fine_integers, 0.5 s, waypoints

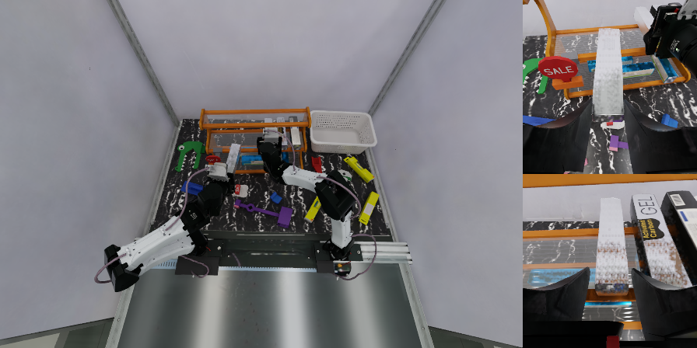R 462 7 186, 98 4 -18, 4 -100 0, 58. L 251 170 247, 98 -14 -17, -13 -99 2, 41. Camera -152 17 975, 49 2 -87, 3 -100 -1
46188,693,18614,-23920,-522,-19953,5805,25128,17049,24726,23203,-1339,19572,4071

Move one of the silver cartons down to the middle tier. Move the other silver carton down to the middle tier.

38437,-1065,19793,-24033,-642,-19837,8440,25133,17072,24735,23206,-1331,19578,0
